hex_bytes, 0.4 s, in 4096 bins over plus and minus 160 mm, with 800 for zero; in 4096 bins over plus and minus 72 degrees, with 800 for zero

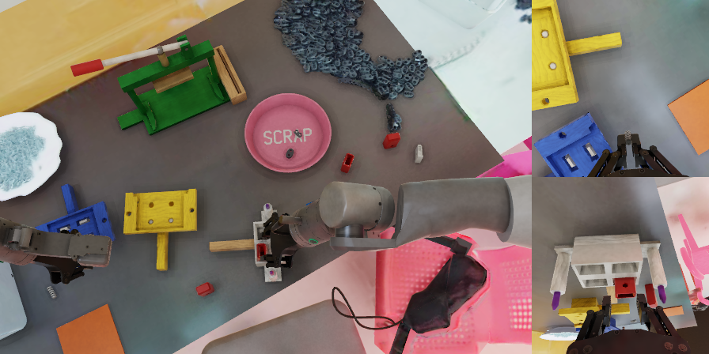R -43 779 137, -49 87 -4, 7 -1 -100, 31. L -358 792 115, 25 97 -4, -6 -2 -100, 7. Camera 855, -5 95 32, 100 6 0

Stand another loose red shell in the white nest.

8F56ED7497C68C18766C89AE5947A87EC7FD85DFFF
